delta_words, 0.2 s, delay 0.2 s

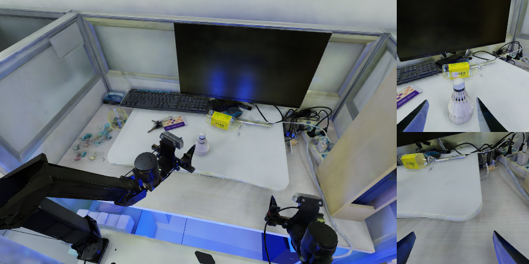R 270 635 273, 2 33 94, 98 18 -9, 88. L -47 550 441, 57 6 82, 82 -1 -57, 55. Camera 686, -1 74 67, 100 1 0

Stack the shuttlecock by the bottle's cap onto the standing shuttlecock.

R right 0 L left 2 down 4 near 4 tipnear 1 tipleft 1 open 1
